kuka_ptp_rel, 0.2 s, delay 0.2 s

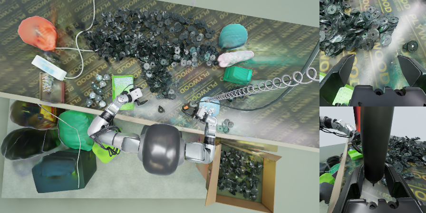R joints 5 -32 -12 -16 36 2 73, 198 -115 166, 37 93 -4, 92 -37 -10, 35. L joints -19 82 -23 -19 -50 20 -33, 256 143 102, 37 -65 -66, -88 -47 -2, 81. Camera 144 27 851, 6 1 -100, 11 -99 0

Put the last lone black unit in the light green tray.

R: GRIP(0.0)
L: PTP_REL {A1 -11.14, A2 -6.63, A3 -8.02, A4 5.32, A5 11.20, A6 -4.57, A7 -12.49}
L: GRIP(81.3)
